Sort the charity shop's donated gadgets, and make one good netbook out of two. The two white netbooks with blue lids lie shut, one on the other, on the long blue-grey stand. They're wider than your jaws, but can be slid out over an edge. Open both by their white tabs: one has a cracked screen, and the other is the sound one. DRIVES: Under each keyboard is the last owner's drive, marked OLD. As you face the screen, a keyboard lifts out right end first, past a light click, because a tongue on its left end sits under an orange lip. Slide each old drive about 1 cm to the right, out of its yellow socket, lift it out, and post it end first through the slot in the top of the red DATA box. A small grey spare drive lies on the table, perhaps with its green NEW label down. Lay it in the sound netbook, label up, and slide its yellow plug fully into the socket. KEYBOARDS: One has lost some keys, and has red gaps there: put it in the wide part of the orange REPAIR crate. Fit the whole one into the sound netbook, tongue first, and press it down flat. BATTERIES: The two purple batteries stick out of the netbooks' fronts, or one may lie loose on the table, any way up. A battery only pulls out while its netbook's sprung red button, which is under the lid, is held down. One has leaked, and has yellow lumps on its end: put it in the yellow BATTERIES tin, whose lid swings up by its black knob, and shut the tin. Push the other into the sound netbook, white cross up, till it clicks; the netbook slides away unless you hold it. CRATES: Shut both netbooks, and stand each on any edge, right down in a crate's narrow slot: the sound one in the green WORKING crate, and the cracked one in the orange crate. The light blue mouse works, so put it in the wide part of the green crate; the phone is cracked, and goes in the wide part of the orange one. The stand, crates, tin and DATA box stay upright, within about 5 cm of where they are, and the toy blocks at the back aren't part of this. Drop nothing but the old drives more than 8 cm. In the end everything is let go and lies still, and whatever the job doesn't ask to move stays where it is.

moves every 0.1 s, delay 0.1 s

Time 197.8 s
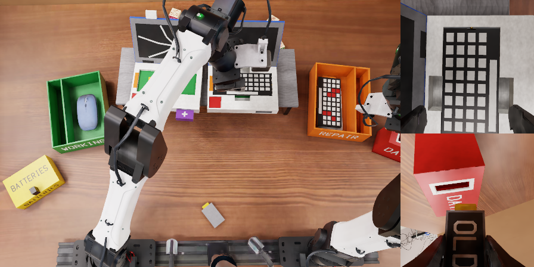C572 R622686314560579490539482590033 L522687347546589503497505400071

R501497499
R500497500
R500498500
R500498500
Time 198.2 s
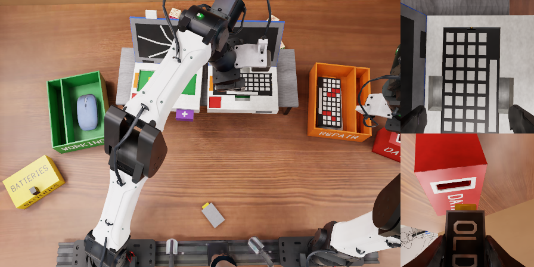C572 R623686313560579489539482590033 L522687347546589503497505400071

R500498501
R500498501
R500498501
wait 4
R500503500500500501490
R500508499499501501490
R500511499498501502490
R499514498498501503490
R499516497497501503490
R499519497496501503490
R498521497496501504490
R499523498496502504490
R498522499496502504490
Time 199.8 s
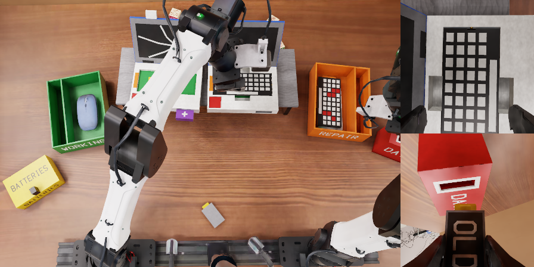C572 R623687312560579488540483590033 L522687347546589503497505400071

R498520500497501503490
R498517500498501503490
R498515500499501503490
R498515500499501503490
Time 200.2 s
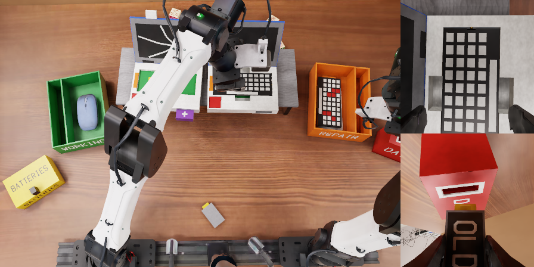C572 R623689312560579486541485590033 L522687347546589503497505400071

R498515500499501503490
R498513500498501503490
R498509500
R499504501
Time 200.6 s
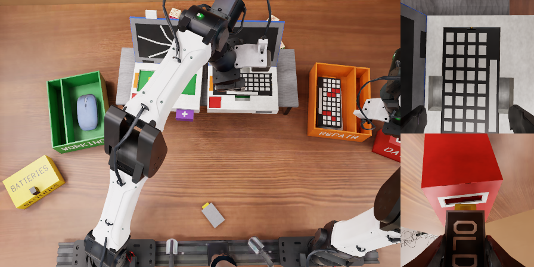C572 R623692312558580485541487590033 L522687347546589503497505400071

hold
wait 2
R500502500
R500504500
R500506500
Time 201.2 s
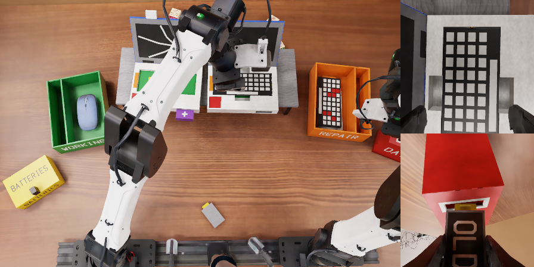C572 R623693312557581485542487590033 L522687347546589503497505400071

R500507499
R500505499
R500503499
R500502498
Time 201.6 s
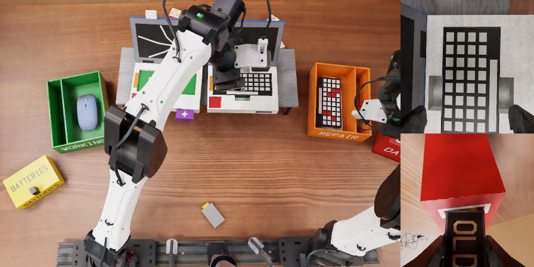C572 R623694312557581485542487590033 L522687347546589503497505400071

R500502497
R501501496
R501500495
R501500496
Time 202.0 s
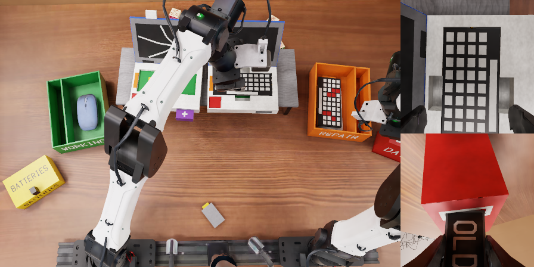C572 R623695312557581485542487590033 L522687347546589503497505400071

R500499496
R500500497498499499490
R500502498496499499490
R500503499490500498490
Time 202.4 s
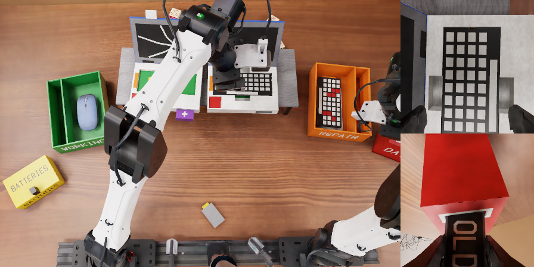C572 R623695312557581485543487590033 L522687347546589503497505400071

R499504502484500497490
R501501504488500496490
R502496505495499495490
R502490505500499495490
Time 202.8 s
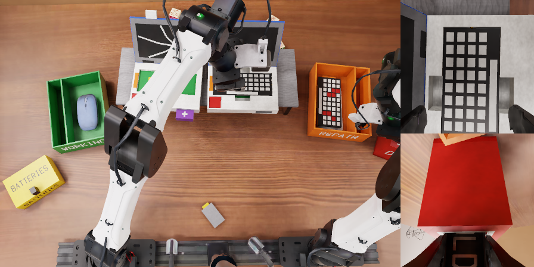C572 R623699311555579474544499590033 L522687347546589503497505400071

R502489505500499495490
R502489505500498495490
R502489505500498496490
R502490505500498496490
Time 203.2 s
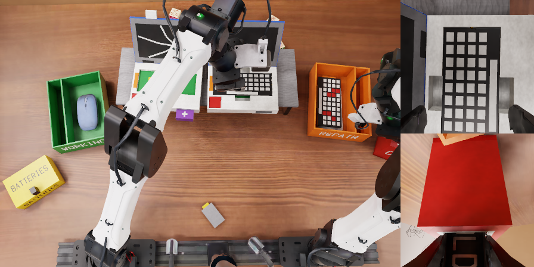C572 R623699311557578473544499590033 L522687347546589503497505400071

R502492504
R501495503
R501496503
R500497503
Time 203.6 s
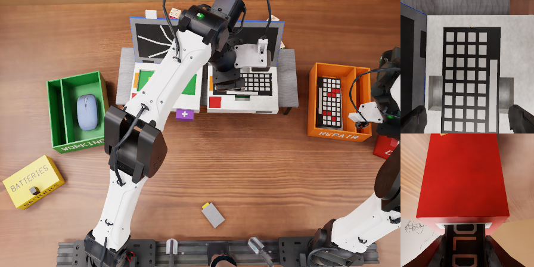C572 R623697311559576473543498590033 L522687347546589503497505400071

R500498502
R500499502
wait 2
R500499501501500501518
R500499501501500501518
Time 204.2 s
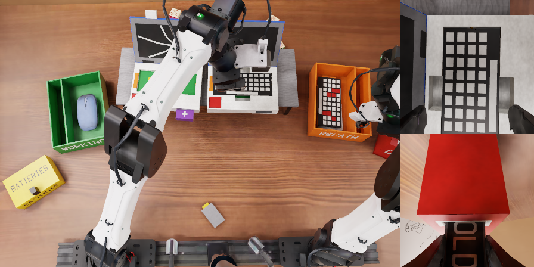C572 R623697312559576474543498590034 L522687347546589503497505400071

R499500500500500501516
R499501498
R499502498
R499502498
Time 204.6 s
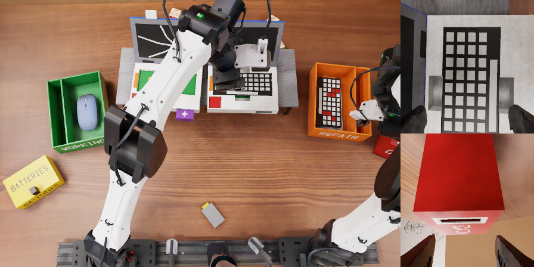C572 R624696312560576474543497590050 L522687347546589503497505400071

R499493498502500499500 L502508500
R499485499504500497500 L503515500499501500500
R499480499506500496500 L503522498497501501500
R499484498504500497500 L501520495496501502500
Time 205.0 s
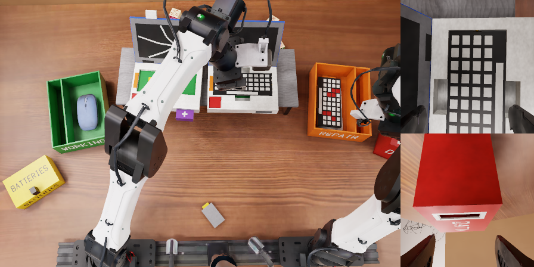C572 R624694313560576476543494590050 L523688349547588505497507400071

R499487497503500497500 L500516495496500502500
R499490497502500497500 L499510495496500501500
R499489497502501497500 L499508495497500501500
R499488497502501497500 L499507496
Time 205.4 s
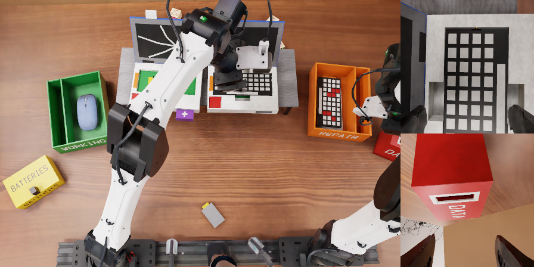C572 R624690313563575480542489590050 L524690348546589503497505400071

R500489497503501497500 L499507496
R500487499504501497500 L499507496
R500487499504501497500 L499505496
R500491499503501497500 L499503497
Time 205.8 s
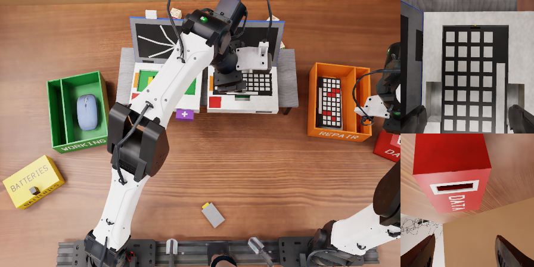C572 R624687313564575481542487590050 L523691348546589502497504400071

R500494499502501498500 L500501498
R499496499 L500501498
R499497499
R500497499
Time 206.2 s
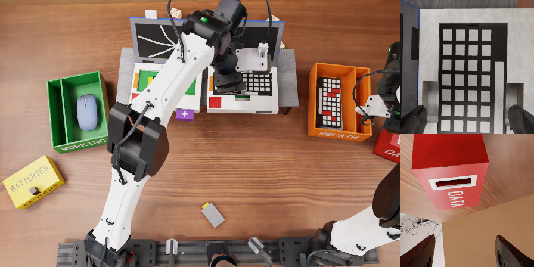C572 R624686313565574482541486590050 L523692348545589502497503400071

R500497499
R500497499
R500498499
hold
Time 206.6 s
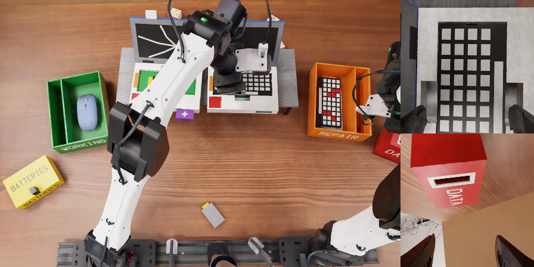C572 R624685313565574482542484590050 L523692347545589501497503400071

hold
hold
hold
L500503500
L500506500499500500500
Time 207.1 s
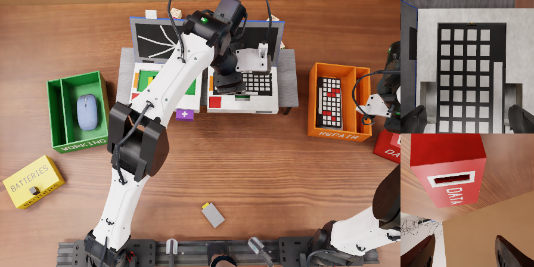C572 R624685313565574482542484589050 L523693347545589501497503400071

L500506500
L501505502500500500500
L500507502499500500500
L501507503
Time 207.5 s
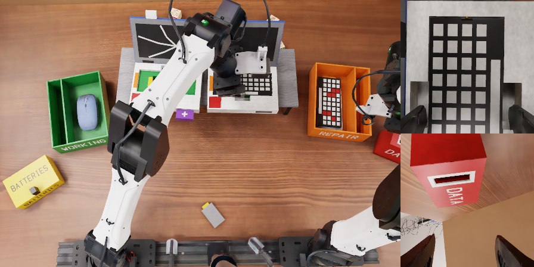C572 R624685312565574482542484589050 L523695346545590499496501400071

L501506503
L500504503
L500502503
L500502503
